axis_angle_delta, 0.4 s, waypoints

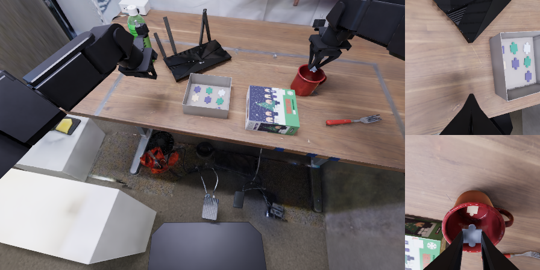R 728 -359 105, 1 0 -100, 6 -100 0, 22. L 667 174 117, 30 -34 -89, -29 -92 26, 0. Base. Camera 219 24 516, 50 0 -87, -1 -100 0

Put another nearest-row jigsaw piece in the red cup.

right position: -0.2 0.4 -4.5; rotation: -0.02 0.91 0.40 0.7; gripper: 2.0
left position: 0.0 0.0 0.0; rotation: 0.81 -0.57 -0.12 0.1
base: 0.0 0.0 0.0
